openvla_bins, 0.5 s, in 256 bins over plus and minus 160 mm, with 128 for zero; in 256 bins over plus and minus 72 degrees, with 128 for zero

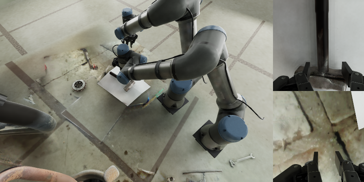R -65 -396 1189, 1 52 86, -89 39 -23, 30. L -83 -94 1059, 0 52 85, 62 -67 41, 55. Camera 941, 0 -52 -86

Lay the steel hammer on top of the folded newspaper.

128 128 128 128 128 128 88 119 128 84 128 128 128 160
